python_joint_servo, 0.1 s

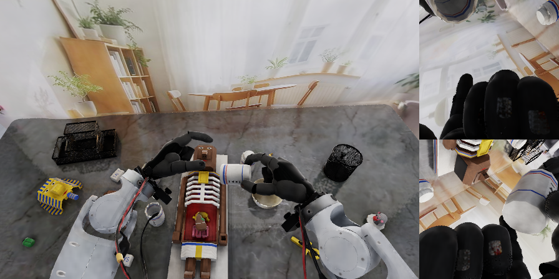R joints -108 -61 82 -116 -28 -2 5, 415 -106 215, 18 96 -22, -97 21 9, 44, tips -25 -121 220, -9 -171 205, -6 -114 116, 1 -118 100, 4 -112 83. L joints 89 -83 -80 -91 17 -20 -21, 452 -6 239, -20 -96 19, 97 -22 -13, 64, tips -40 127 202, -28 206 195, -13 134 98, -5 130 90, 3 129 80. Camera 98 -12 714, 66 -1 -75, -1 -100 0
right.servo_j([-1.886, -1.067, 1.432, -2.029, -0.492, -0.037, 0.094])
right.gripper.move(0.044)
right.move_thumb(-0.025, -0.121, 0.220)
right.move_index(-0.009, -0.171, 0.205)
right.move_middle(-0.006, -0.114, 0.116)
right.move_ring(0.001, -0.118, 0.100)
right.move_little(0.004, -0.112, 0.083)
left.servo_j([1.549, -1.453, -1.401, -1.586, 0.299, -0.352, -0.362])
left.gripper.move(0.064)
left.move_thumb(-0.040, 0.127, 0.202)
left.move_index(-0.028, 0.206, 0.195)
left.move_middle(-0.013, 0.134, 0.098)
left.move_ring(-0.005, 0.130, 0.090)
left.move_little(0.003, 0.129, 0.080)

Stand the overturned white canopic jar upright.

right.servo_j([-1.871, -1.116, 1.431, -2.000, -0.438, -0.063, 0.064])
right.gripper.move(0.020)
right.move_thumb(-0.025, -0.120, 0.220)
left.servo_j([1.549, -1.454, -1.400, -1.586, 0.301, -0.352, -0.360])
left.gripper.move(0.065)
left.move_thumb(-0.039, 0.127, 0.202)
left.move_index(-0.027, 0.206, 0.195)
